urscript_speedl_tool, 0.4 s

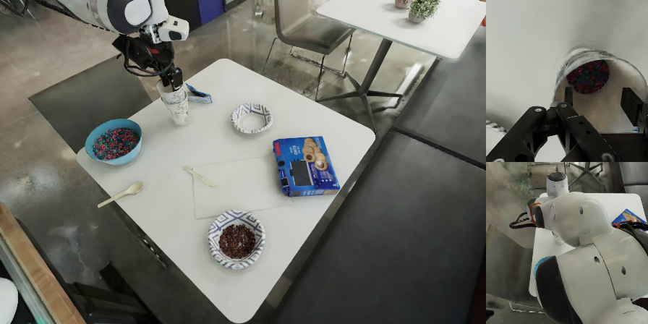R -239 499 642, -2 100 0, -71 -1 71, 54. Camera 650, -1 82 57, 100 1 0

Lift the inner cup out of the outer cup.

speedl(in_tool([0.002, -0.001, -0.001, 0.00, 0.01, -0.02]), a=5)
rq_move(97)
